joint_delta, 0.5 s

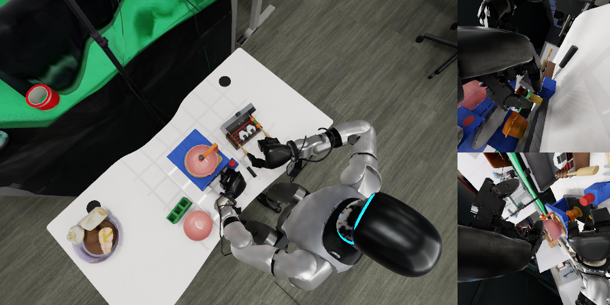R joints -22 -68 52 -34 -86 10 -4, 287 -94 191, 78 -15 -61, 21 98 3, 73, tips -11 42 129, -5 128 127, -44 51 62. L joints -49 25 -102 49 74 20 62, 333 36 45, 77 -19 -61, 37 91 18, 25, tips -15 -71 126, -13 -105 124, -52 -48 59. Camera 248 129 950, 15 -19 -97, -80 -61 0

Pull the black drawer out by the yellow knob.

R500500500500499500500506t500501500i500499500 L503526491463511513489475t501495499i501504499
